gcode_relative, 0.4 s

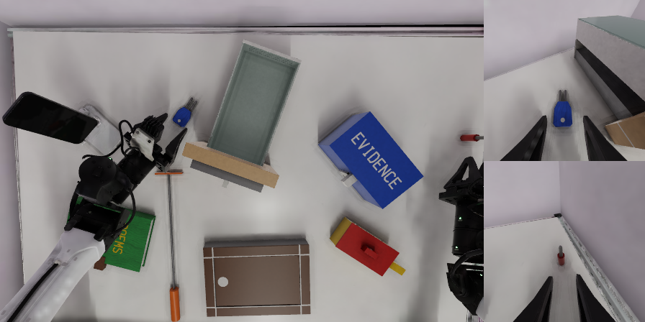R 484 -475 57, 87 -32 -37, -34 -94 0, 34. L 568 172 42, 72 -54 -43, -60 -80 -1, 50. Camera 537 8 599, -8 2 -100, 0 -100 -2

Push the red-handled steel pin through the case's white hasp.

T1 G91 G1 X-0.3 Y0.0 Z-1.3 A0.2 B0.2 C0.1 S33.8
T2 G91 G1 X0.0 Y0.0 Z0.0 A0.0 B0.0 C0.0 S50.4
